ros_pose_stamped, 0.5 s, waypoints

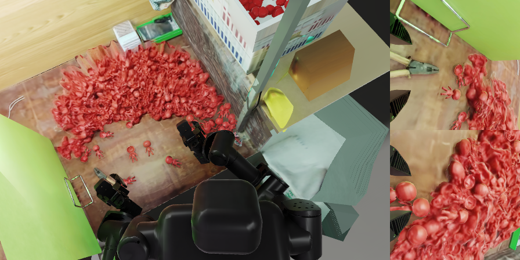R 452 85 65, 68 22 -70, 49 -85 21, 49. L 208 452 84, 48 59 -64, 75 -66 -4, 66. Camera 66 59 1220, 31 0 -95, -4 -100 -1
right_pose: {position: {x: 0.4519, y: 0.0855, z: 0.0648}, orientation: {x: -0.880, y: -0.276, z: -0.386, w: 0.003}}
right_gripper: {position: 0.0485}
left_pose: {position: {x: 0.2082, y: 0.4518, z: 0.0839}, orientation: {x: -0.829, y: -0.366, z: -0.377, w: 0.193}}
left_gripper: {position: 0.0656}

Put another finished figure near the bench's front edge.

right_pose: {position: {x: 0.4717, y: 0.0916, z: 0.0235}, orientation: {x: -0.883, y: -0.252, z: -0.392, w: -0.052}}
right_gripper: {position: 0.0488}
left_pose: {position: {x: 0.2083, y: 0.4518, z: 0.0840}, orientation: {x: -0.829, y: -0.366, z: -0.377, w: 0.193}}
left_gripper: {position: 0.0665}
